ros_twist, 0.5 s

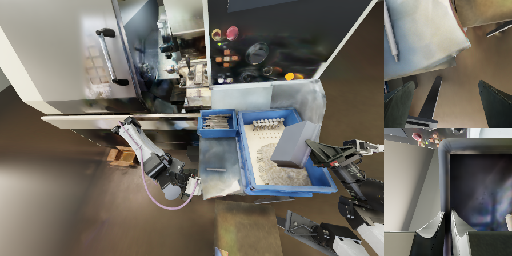R 237 -204 334, 63 72 27, 16 21 -96, 7. L -58 156 133, 12 -62 -78, -98 -18 -1, 82. Camera -51 -5 805, 37 39 -84, 43 -88 -22

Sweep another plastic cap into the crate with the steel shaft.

right_twist: {linear: {x: -0.009, y: -0.031, z: 0.027}, angular: {x: 0.34, y: -0.08, z: -0.17}}
right_gripper: {position: 0.000}
left_twist: {linear: {x: 0.000, y: 0.000, z: 0.000}, angular: {x: 0.00, y: 0.00, z: 0.00}}
left_gripper: {position: 0.083}
